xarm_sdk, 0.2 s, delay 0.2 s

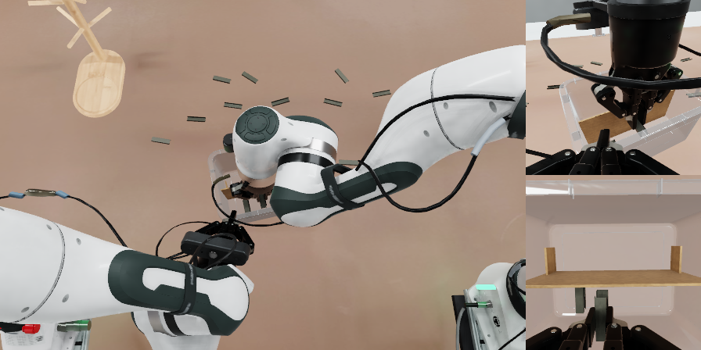R 219 34 90, -1 -2 -100, 22 -98 2, 15. L 153 95 141, 86 -19 -48, -22 -97 -1, 1. Camera -93 20 1037, 36 1 -93, -1 -100 -1
right.set_servo_cartesian([219.1, 33.6, 89.7, 179.1, 0.6, 12.6])
right.set_gripper_position(147)
left.set_servo_cartesian([153.4, 95.3, 141.5, -178.7, -61.6, -14.2])
left.set_gripper_position(6)

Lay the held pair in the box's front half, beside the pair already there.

right.set_servo_cartesian([219.4, 39.0, 48.7, 180.0, 0.3, 12.2])
right.set_gripper_position(0)
left.set_servo_cartesian([154.2, 89.8, 125.8, -179.5, -62.1, -13.7])
left.set_gripper_position(1)
